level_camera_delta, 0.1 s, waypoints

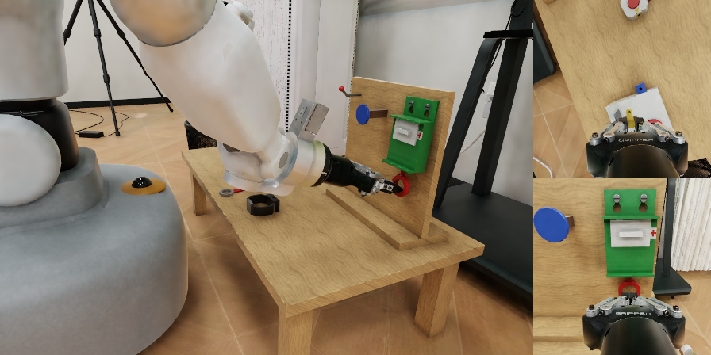R 238 242 568, 88 35 31, 34 0 -94, 0. L -14 238 1046, 24 97 7, -97 24 -7, 13. Camera 559, 0 36 93, 100 0 0

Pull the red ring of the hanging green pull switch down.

R470494491501500499500 L496488498500500500487
